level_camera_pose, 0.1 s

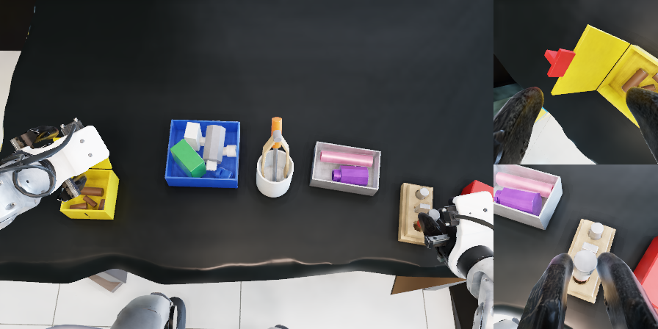R 285 654 182, -12 66 74, 99 1 16, 16. L -269 604 262, -4 81 59, 45 54 -71, 62. Camera 740, 0 92 38, 100 0 0
R571663295488566574599501516016 L433651316496581559545554429062

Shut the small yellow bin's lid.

R571665295488564575599501515001 L432658321495581559545554429063
